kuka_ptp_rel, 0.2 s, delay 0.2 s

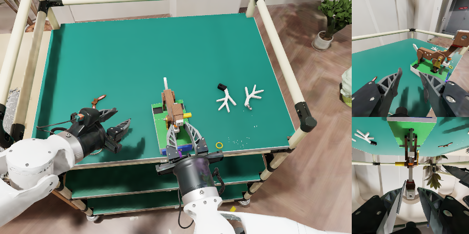R joints -48 -51 3 -112 -135 10 67, 489 -34 174, 99 15 -3, -15 99 0, 35. L joints 12 -33 19 -95 -81 -1 1, 552 115 129, 67 -58 -46, -66 -75 0, 41. Camera 179 6 746, 51 -5 -86, -9 -100 1

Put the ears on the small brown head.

R: GRIP(35.7)
L: PTP_REL {A1 0.70, A2 -0.53, A3 -0.36, A4 0.50, A5 -2.44, A6 0.78, A7 3.85}
L: GRIP(41.8)
